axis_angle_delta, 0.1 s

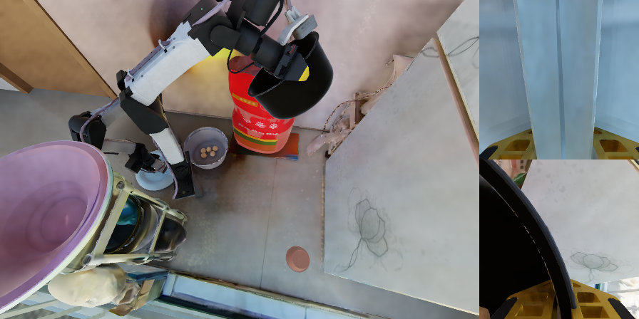R 410 -316 716, 70 -52 -50, -23 -82 52, 5. L -159 57 40, -1 0 -100, -76 -65 1, 26. Camera 103 -595 1050, 17 41 -90, 88 -47 -5

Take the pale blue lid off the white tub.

right position: 0.8 1.2 4.7; rotation: -0.43 -0.67 -0.60 12.4; gripper: 0.0
left position: 0.8 0.7 -1.7; rotation: 0.61 -0.78 -0.16 1.6; gripper: 0.0
